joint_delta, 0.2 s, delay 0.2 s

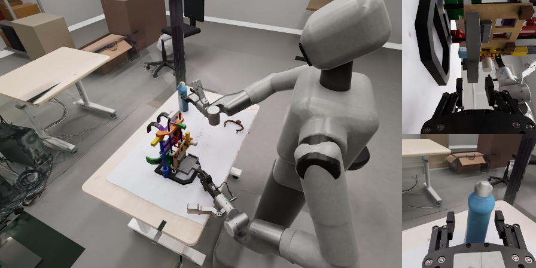R joints 47 29 -80 -74 57 -13 -80, 612 -275 181, 86 -52 -2, -51 -85 12, 52. L joints 31 15 12 -93 -87 16 -32, 345 104 62, 85 -52 0, -1 -2 100, 28. Camera 95 614 844, 32 -65 -69, -90 -44 0

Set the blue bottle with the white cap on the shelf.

R474448571587453467509501 L500500500500500500500501
